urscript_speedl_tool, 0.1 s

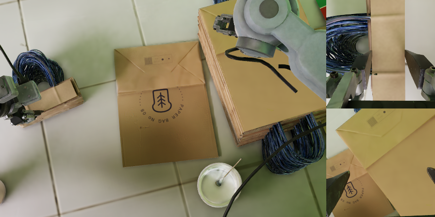R 177 911 409, 9 95 30, 95 0 -31, 101. L -301 1090 318, 28 92 28, 42 15 -90, 44. Camera 1194, 0 96 27, 100 0 0

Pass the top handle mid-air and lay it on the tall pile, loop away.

speedl(in_tool([0.021, 0.011, -0.005, -0.03, 0.05, -0.03]), a=5) # right
rq_move(0) # right
speedl(in_tool([0.069, -0.004, -0.084, 0.08, 0.01, -0.06]), a=5) # left
rq_move(158) # left
